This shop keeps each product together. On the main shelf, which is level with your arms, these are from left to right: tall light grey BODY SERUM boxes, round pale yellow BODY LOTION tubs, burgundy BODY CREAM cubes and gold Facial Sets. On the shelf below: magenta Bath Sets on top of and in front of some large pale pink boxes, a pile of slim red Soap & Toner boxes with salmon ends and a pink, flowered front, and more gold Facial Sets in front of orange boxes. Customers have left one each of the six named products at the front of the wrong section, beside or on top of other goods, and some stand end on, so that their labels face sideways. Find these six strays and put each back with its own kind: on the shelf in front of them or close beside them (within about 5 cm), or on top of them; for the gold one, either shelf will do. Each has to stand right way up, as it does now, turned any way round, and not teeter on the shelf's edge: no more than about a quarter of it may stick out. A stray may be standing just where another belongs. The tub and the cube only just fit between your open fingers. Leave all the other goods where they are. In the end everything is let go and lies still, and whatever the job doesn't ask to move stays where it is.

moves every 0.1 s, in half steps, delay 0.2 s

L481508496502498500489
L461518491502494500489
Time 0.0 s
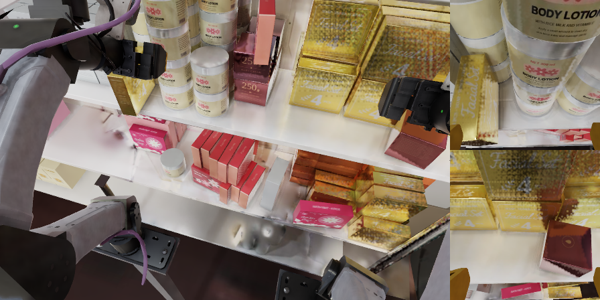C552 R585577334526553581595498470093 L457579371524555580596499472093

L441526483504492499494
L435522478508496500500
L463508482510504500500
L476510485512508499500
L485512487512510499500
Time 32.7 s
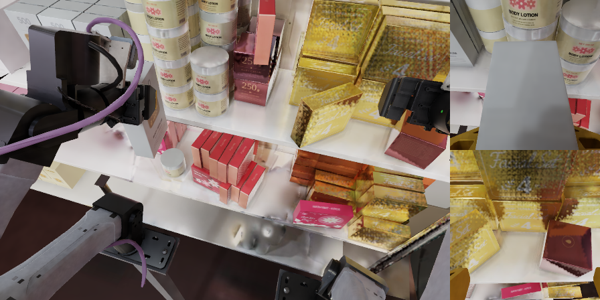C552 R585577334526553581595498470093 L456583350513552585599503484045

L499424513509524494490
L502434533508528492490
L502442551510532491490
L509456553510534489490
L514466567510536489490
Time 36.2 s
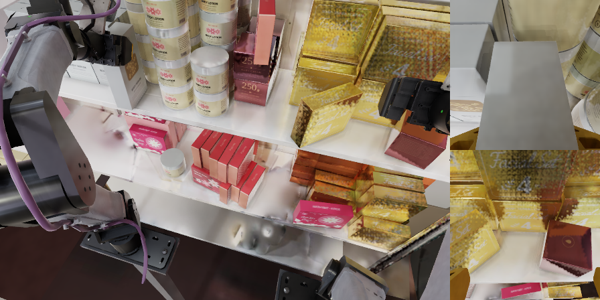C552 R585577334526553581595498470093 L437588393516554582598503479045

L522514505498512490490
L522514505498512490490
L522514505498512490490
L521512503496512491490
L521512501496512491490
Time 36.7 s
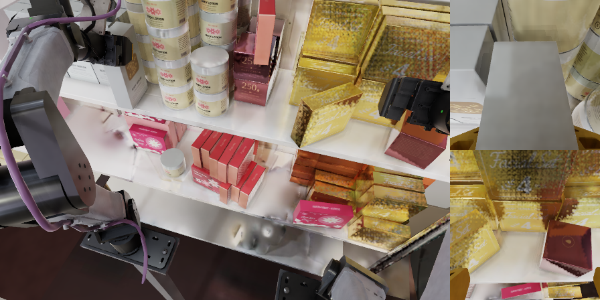C552 R585577334526553581595498470093 L438588394517553583598503478045

L518512498494510491490
L516512496494508491490
L513512495494506491490
L511512493492504494490
L508510492492502494490
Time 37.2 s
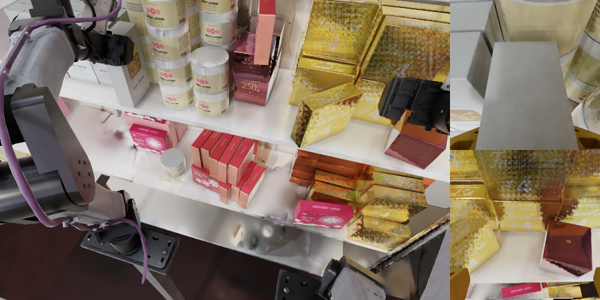C552 R585577334526553581595498470093 L439588395521552583597503474045

L506510492492500494490
L506510492492500494490
L506510492492500494490
L506510492492500494490
L506510492493500496490
L504510493493500496490
L504510493493500497490
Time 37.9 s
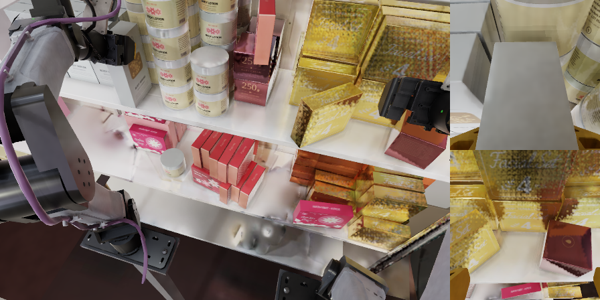C552 R585577334526553581595498470093 L439588395522552583597501474045

L504510493493500497490
L503508493
L503510493
L503508493
L501508496
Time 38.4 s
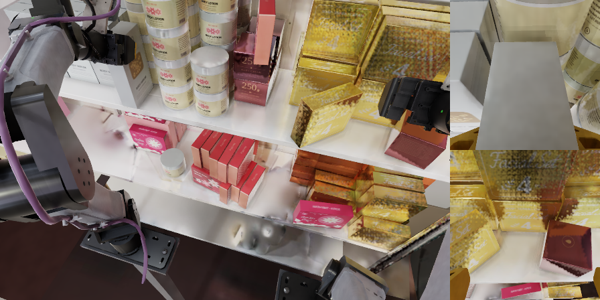C552 R585577334526553581595498470093 L440588395523552582597500474045

L501508496
L500500498498500500540
L497494503498500500540
L489478488501500504536
L466454479511494510510
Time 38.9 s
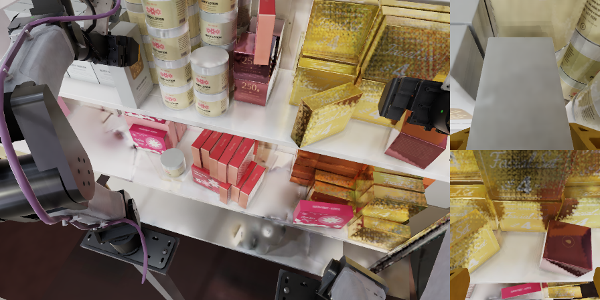C552 R585577334526553581595498470093 L443591392528556578595493471083

L455438467516492515505
L451430456519490518500
L452424456519492520500
L457428457520494522500
L457456459519496520500
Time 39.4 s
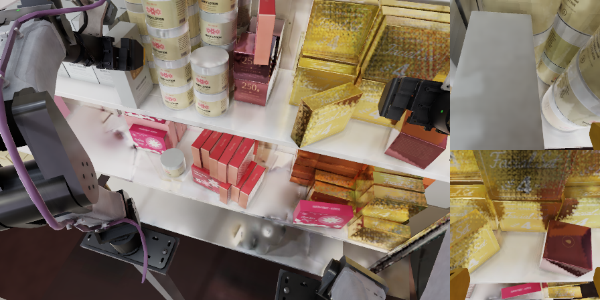C552 R585577334526553581595498470093 L442586385531557576595488471092

L457486459517498519500
L454520464517500519500
L456554469516502517500
L460556481514504517500
L459554491519504520500
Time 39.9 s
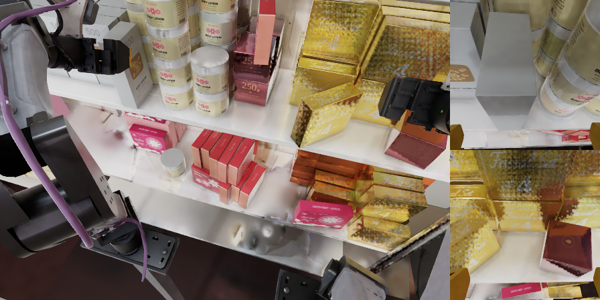C552 R585577334526553581595498470093 L438586375532555577595486471092

L455550500526506523500
L453552501526504525500
L452556505527504527500
L451556510527506528500
L449558510525504527500
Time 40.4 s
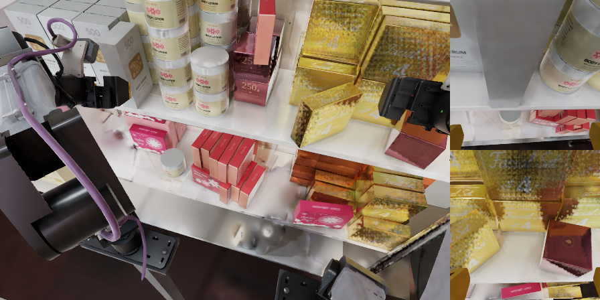C552 R585577334526553581595498470093 L436602371539552576592480467092

L449566510524504525500
L449574510524504525500
L450580508524504525500
L455554509523502527500
L457554510523504529500
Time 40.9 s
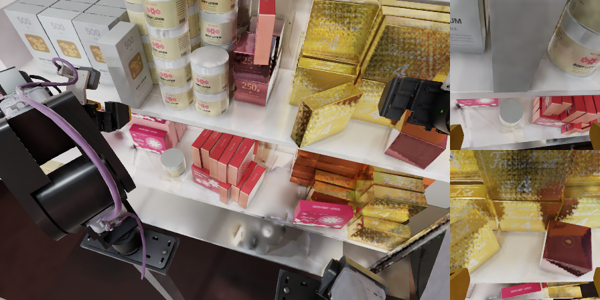C552 R585577334526553581595498470093 L433617369543547577590478463092

L459560510523504529500
L459584508521504526500
L462566505518502524500
L463562511521502528500
L465562517523504529500
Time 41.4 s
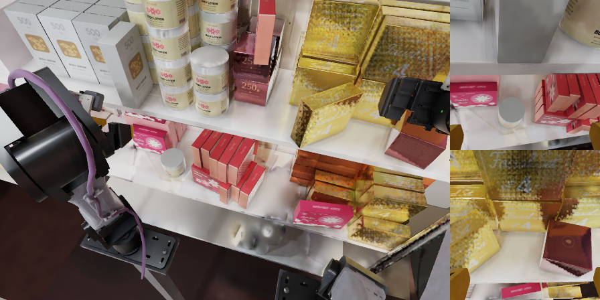C552 R585577334526553581595498470093 L431631369547543577588477458092

L469582516521504526500
L471590517521506526500
L472586521523506527500
L473572523523506529500
L475572524523506529500
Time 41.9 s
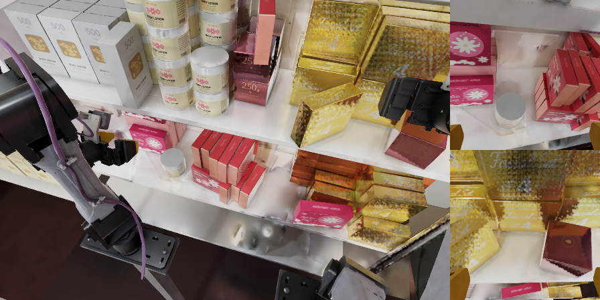C552 R585577334526553581595498470093 L431647371552539576585476453092

L479574525523506529500
L481570525523506527500
L481568531523506529500
L477566540526506531500
L477566540526504531500
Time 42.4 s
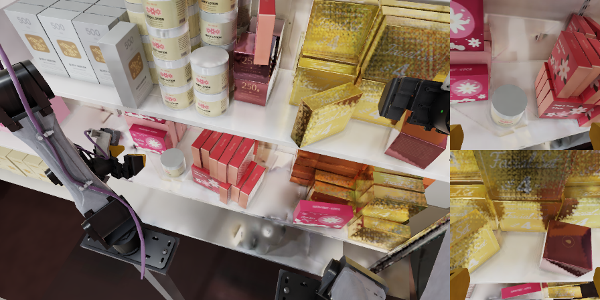C552 R585577334526553581595498470093 L433663372557536574582476449092

L483570539525504527500
L485572539524502525500
L485574541522502524500
L487574540522502522500
L489572540522502522500
